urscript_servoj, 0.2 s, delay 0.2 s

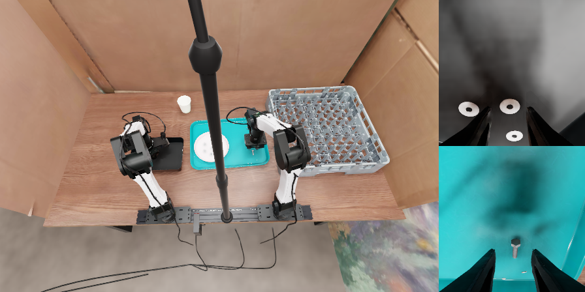R joints 16 109 73 -56 -1 12, 325 -158 41, -1 0 -100, 6 -100 0, 33. L joints 19 109 69 -51 -1 80, 306 361 28, -2 0 -100, -87 -49 2, 31. Camera -187 10 989, 49 0 -87, -2 -100 -2
servoj([0.2787, 1.9060, 1.2660, -0.9832, -0.0169, 0.2148]) # right
rq_move(161) # right
servoj([0.3254, 1.9008, 1.1964, -0.8927, -0.0199, 1.3971]) # left
rq_move(167) # left

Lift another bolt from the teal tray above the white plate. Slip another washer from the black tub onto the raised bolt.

servoj([0.2788, 1.9172, 1.2644, -0.9813, -0.0151, 0.2148]) # right
rq_move(159) # right
servoj([0.3372, 1.9008, 1.1964, -0.8927, -0.0199, 1.4104]) # left
rq_move(164) # left
